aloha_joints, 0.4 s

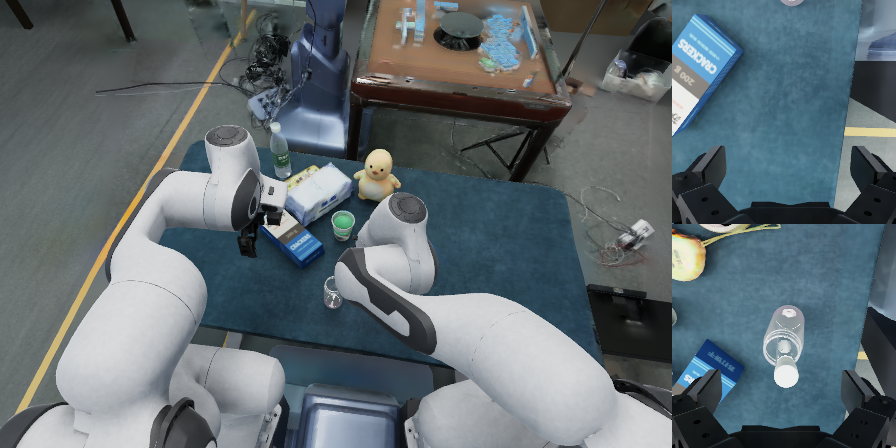R joints 20 -33 19 -160 26 138 66, 302 7 251, 11 22 -97, -99 4 -10, 82. L joints 0 -41 1 -154 0 112 44, 327 249 312, 0 -1 -100, -100 -1 0, 85. Camera -137 31 1098, 56 3 -83, 10 -99 3
[-0.005, -0.719, 0.011, -2.681, -0.002, 1.956, 0.772, 1.00, 0.355, -0.578, 0.332, -2.788, 0.447, 2.412, 1.153, 0.96]

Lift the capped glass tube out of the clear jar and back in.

[-0.005, -0.719, 0.011, -2.681, -0.002, 1.956, 0.772, 1.00, 0.368, -0.423, 0.390, -2.791, 0.469, 2.573, 1.174, 0.61]
